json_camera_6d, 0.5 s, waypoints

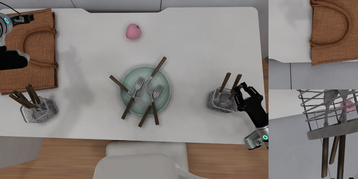R 350 -5 691, -47 -87 14, -87 44 -24, 26. L -363 -227 662, -16 -42 89, -99 10 -13, 61. Camera 889, -6 -18 -98
{"right": {"position": [0.350, -0.005, 0.691], "rotation": [-0.147, 0.232, 0.961, -0.868, 0.436, -0.238], "gripper": 0.026}, "left": {"position": [-0.363, -0.227, 0.662], "rotation": [0.035, 0.900, 0.434, -0.987, 0.099, -0.126], "gripper": 0.061}}

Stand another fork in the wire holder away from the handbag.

{"right": {"position": [0.346, -0.006, 0.681], "rotation": [-0.154, 0.234, 0.960, -0.865, 0.439, -0.245], "gripper": 0.027}, "left": {"position": [-0.363, -0.227, 0.662], "rotation": [0.036, 0.900, 0.434, -0.987, 0.100, -0.126], "gripper": 0.062}}
